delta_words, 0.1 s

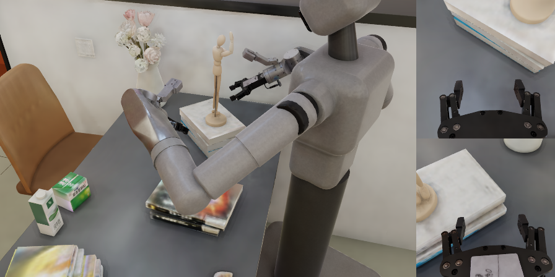R 97 763 1313, -87 49 2, 2 -1 100, 70. L -113 762 1077, 27 72 63, 90 4 -43, 70. Camera 892, 0 60 80, 100 0 0

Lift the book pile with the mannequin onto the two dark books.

R right 2 down 5 near 1 ccw 1 L right 4 down 2 away 10 cw 2
